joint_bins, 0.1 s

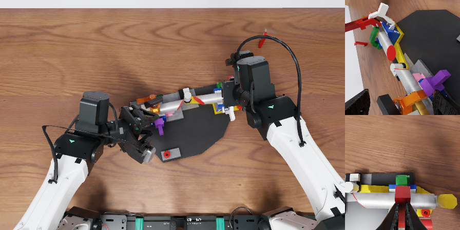R joints 18 83 63 -30 5 7, 380 -144 184, 64 11 -76, 16 -99 -1, 8. L joints -12 68 42 -24 41 106, 263 79 172, 33 -74 -59, -56 35 -75, 59. Camera 41 24 908, 32 0 -95, 0 -100 0

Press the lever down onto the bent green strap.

128 127 127 128 128 128 23 128 128 128 128 128 128 160
